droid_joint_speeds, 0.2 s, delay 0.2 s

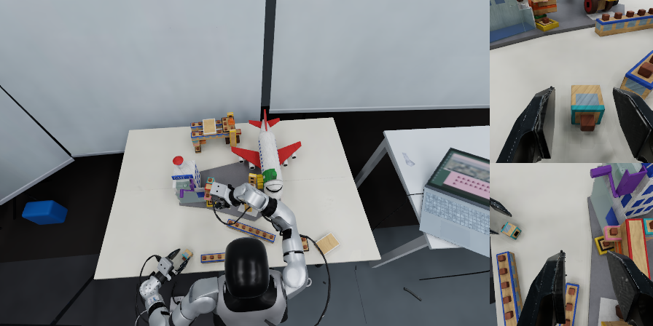R joints -99 -20 34 15 46 80 33, 322 101 223, 19 68 -71, 96 -27 -1, 36. L joints 24 47 14 20 -46 -32 -68, 172 267 48, 71 -66 -25, -68 -73 -1, 50. Camera -83 6 1153, 52 -3 -85, -9 -100 -2

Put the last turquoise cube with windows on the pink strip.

[0.00, 0.00, 0.00, 0.00, 0.00, 0.00, 0.00, 0.55, -0.05, -0.05, -0.04, 0.06, 0.06, -0.03, 0.02, 0.35]
